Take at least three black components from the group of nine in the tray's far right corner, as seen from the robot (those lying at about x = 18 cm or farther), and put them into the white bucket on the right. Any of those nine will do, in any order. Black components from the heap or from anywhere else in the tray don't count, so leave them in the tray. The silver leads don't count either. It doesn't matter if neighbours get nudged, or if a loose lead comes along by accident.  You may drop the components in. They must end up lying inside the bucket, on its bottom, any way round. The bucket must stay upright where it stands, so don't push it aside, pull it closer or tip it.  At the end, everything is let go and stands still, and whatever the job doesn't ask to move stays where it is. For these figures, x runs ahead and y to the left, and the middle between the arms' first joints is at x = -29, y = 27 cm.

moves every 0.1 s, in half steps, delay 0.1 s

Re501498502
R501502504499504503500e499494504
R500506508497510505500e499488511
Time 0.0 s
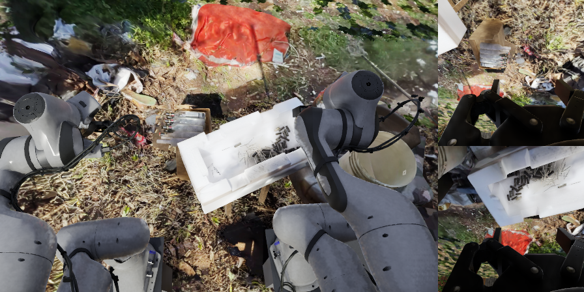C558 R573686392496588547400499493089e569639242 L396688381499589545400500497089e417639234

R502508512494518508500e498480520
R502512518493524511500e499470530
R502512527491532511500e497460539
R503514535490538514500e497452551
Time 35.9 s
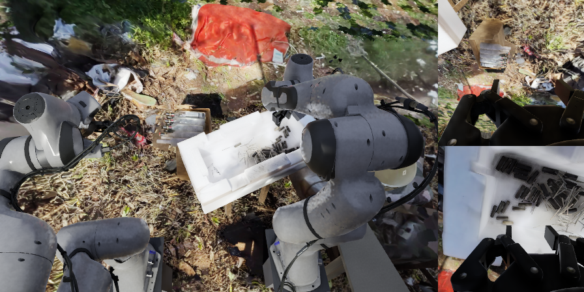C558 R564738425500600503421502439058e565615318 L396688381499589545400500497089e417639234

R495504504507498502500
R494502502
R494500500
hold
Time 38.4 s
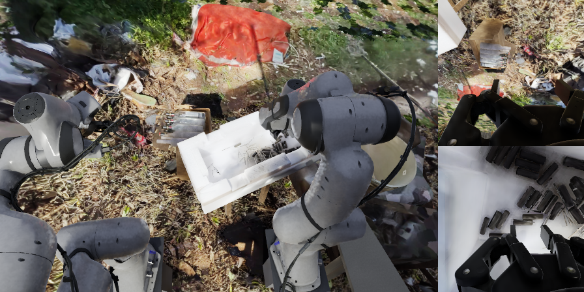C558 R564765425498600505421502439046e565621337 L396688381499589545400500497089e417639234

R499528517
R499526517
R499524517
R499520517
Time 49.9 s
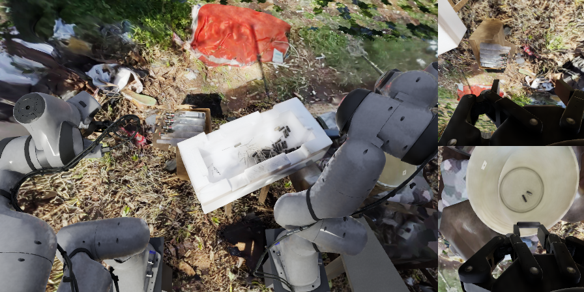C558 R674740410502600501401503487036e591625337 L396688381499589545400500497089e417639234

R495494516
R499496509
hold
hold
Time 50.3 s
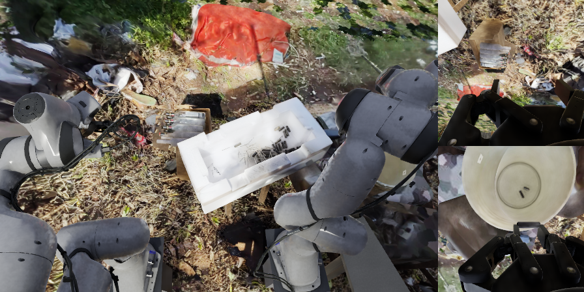C558 R673739413500600503401501487036e591626338 L396688381499589545400500497089e417639234

hold
hold
hold
hold
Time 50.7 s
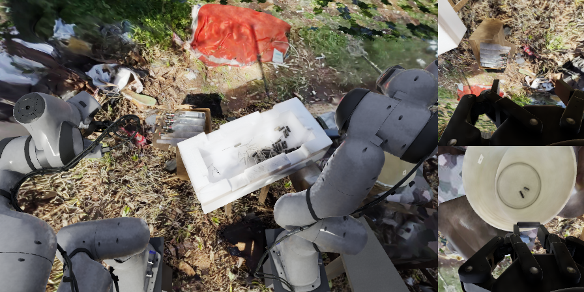C558 R674739413500600503401501487036e591626338 L396688381499589545400500497089e417639234

hold
R497500499499500498540
R497500499499500498540
R499500498499500498540
R499500498500500500540
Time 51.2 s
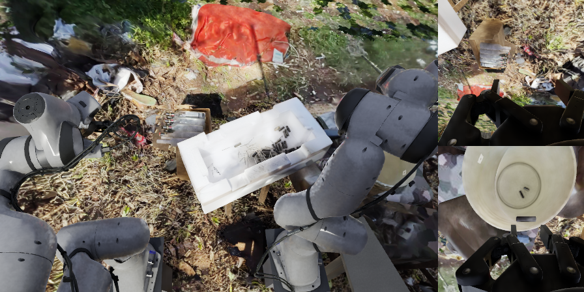C558 R673739413500600503401501486049e591626338 L396688381499589545400500497089e417639234

R501480497500500500534
R501460497500500500525
R499430498500500500516
R497406497500500500506
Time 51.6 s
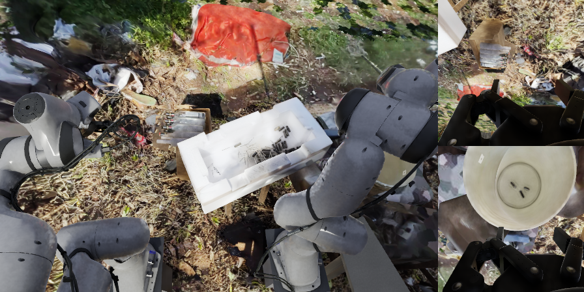C558 R674736413500600503401500487089e590625337 L396688381499589545400500497089e417639234

R496420495
R497444490
R498474488
R498492488495500497500
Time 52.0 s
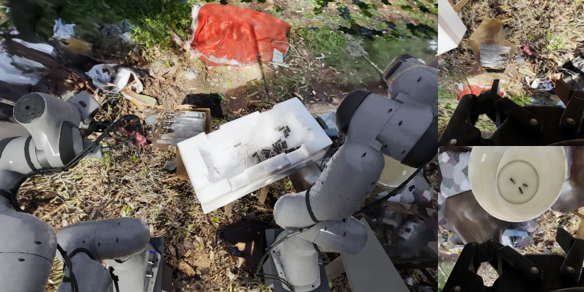C558 R674726414499600505401500486089e589624335 L396688381499589545400500497089e417639234

R499498490493500498500
R499498490492500496500
R500498494
R501498496
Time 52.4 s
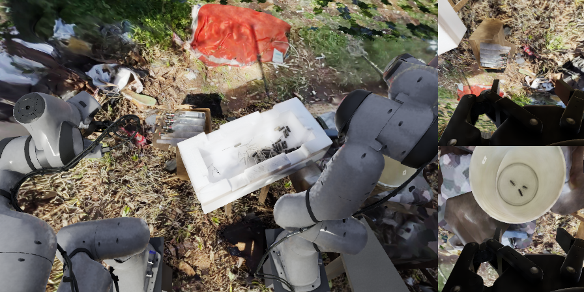C558 R674727413500600503401501485089e589623334 L396688381499589545400500497089e417639234

R499496498
hold
hold
hold
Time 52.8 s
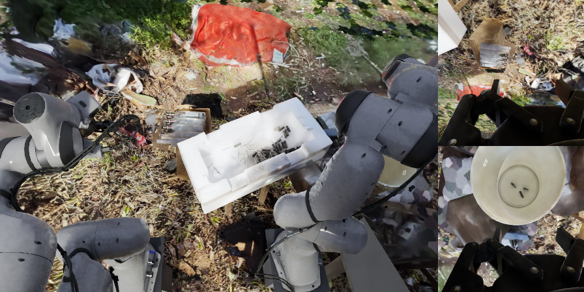C558 R674727412501600502401501486089e589623334 L396688381499589545400500497089e417639234

hold
hold
hold
hold
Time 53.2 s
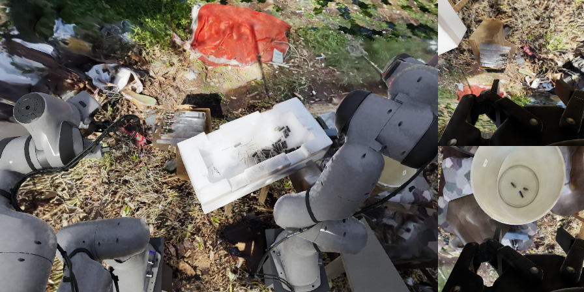C558 R674726412501600502401501486089e588623334 L396688381499589545400500497089e417639234

hold
hold
hold
hold
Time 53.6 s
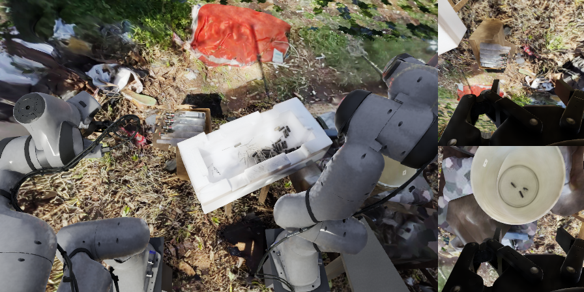C558 R674726412501600502401501486089e588623334 L396688381499589545400500497089e417639234

hold
hold
hold
hold
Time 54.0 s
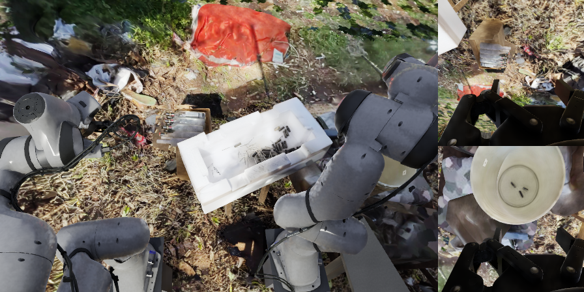C558 R674726413501600502401501486089e588623334 L396688381499589545400500497089e417639234

hold
hold
hold
hold
